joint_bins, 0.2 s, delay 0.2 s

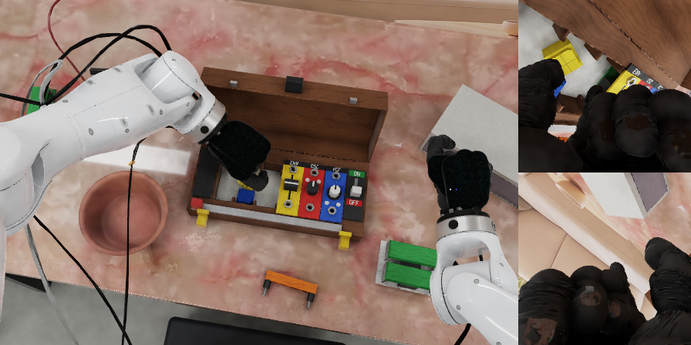R joints -70 -18 27 -116 -72 44 8, 467 -288 186, 54 3 -84, -84 -4 -55, 35, tips 8 -122 200, 5 -171 199, 8 -122 129, 21 -120 123, 31 -118 111. L joints 22 -66 9 -53 112 -33 62, 453 48 70, -1 1 -100, -21 -98 -1, 39, tips -13 117 191, -12 171 194, -1 122 126, 9 123 120, 18 125 101. Camera 85 -24 957, 38 6 -93, 15 -99 0

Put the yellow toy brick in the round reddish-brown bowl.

128 128 128 128 128 128 128 101 128 128 128 128 128 128 128 128 128 128 128 128 128 128 128 131 123 129 137 130 133 131 113 128 128 128 128 128 128 128 128 128 128 128 128 128 128 128
